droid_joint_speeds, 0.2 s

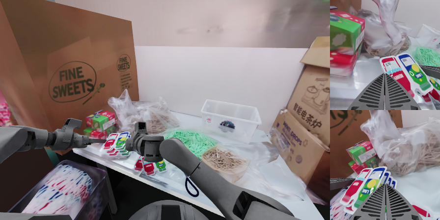R joints -60 -3 -48 -97 59 -38 -44, 342 228 106, 71 48 -52, 38 -88 -29, 0. L joints 81 45 -17 -93 -30 57 -49, 341 371 102, 65 -49 -58, -38 -87 31, 0. Base. Camera -240 24 587, 90 2 -44, 2 -100 0

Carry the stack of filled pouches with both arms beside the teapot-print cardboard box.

[-0.19, -0.43, 0.33, -0.62, 0.26, -0.25, -0.10, 1.00, -0.09, -0.26, 0.10, -0.52, -0.08, 0.43, 0.37, 1.00, 0.000, 0.000, 0.00]
